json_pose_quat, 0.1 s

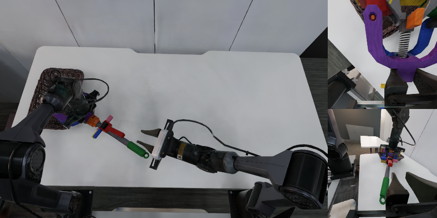R 194 64 218, 38 88 -28, 93 -35 13, 30. L 302 287 142, -1 5 -100, 84 -54 -4, 36. Camera -9 15 903, 41 -3 -91, -1 -100 3
{"right": {"position": [0.194, 0.064, 0.218], "rotation": [0.297, -0.635, -0.485, -0.522], "gripper": 0.030}, "left": {"position": [0.302, 0.287, 0.142], "rotation": [0.024, -0.877, -0.479, -0.006], "gripper": 0.036}}

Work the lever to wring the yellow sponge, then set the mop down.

{"right": {"position": [0.187, 0.089, 0.214], "rotation": [0.316, -0.673, -0.441, -0.502], "gripper": 0.031}, "left": {"position": [0.296, 0.316, 0.150], "rotation": [0.018, -0.852, -0.522, -0.024], "gripper": 0.000}}
